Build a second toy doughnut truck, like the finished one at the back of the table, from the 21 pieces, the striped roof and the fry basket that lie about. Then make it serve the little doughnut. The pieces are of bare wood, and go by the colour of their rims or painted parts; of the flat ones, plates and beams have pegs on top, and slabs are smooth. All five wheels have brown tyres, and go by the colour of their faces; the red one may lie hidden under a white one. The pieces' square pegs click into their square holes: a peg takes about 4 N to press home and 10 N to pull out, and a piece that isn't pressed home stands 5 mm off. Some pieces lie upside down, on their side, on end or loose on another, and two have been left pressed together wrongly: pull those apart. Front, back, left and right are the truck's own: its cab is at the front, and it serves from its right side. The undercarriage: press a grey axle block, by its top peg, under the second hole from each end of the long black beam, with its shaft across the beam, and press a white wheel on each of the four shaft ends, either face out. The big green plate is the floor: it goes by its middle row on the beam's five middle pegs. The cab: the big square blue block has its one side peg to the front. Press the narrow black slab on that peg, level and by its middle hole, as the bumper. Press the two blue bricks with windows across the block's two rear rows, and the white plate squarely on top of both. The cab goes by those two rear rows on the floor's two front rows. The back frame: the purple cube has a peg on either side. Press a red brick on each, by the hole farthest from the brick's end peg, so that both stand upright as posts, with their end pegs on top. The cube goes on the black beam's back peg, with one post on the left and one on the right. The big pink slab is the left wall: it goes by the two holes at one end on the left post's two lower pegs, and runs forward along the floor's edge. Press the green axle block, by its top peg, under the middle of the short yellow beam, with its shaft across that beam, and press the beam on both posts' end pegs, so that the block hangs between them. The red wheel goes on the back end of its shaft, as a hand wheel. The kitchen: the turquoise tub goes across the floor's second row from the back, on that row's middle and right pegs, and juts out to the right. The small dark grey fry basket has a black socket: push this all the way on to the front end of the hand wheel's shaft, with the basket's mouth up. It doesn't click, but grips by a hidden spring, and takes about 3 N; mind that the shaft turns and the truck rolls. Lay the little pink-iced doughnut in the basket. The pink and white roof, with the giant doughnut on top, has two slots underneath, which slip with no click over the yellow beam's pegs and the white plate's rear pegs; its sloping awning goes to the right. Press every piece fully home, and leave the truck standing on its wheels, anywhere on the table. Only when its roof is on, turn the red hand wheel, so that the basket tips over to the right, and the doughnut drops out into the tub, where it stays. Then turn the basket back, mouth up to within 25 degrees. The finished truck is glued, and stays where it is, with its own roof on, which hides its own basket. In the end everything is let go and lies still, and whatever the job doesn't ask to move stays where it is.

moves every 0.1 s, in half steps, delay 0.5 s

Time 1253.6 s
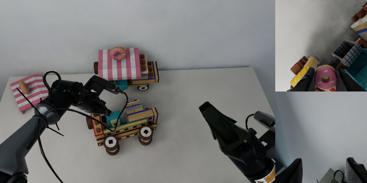C558 R529584291435458563514575564045 L466667335520593529586497449022

L553476449500518498490
L561472443502522498490
L542478458502516500490
L541478454502514500490
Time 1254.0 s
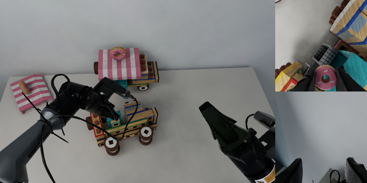C558 R529584291435458563514575564045 L475664329522593528581498441022

L543476448502516500490
L551470437502522500490
L537476454502516500490
L533476452502516500490
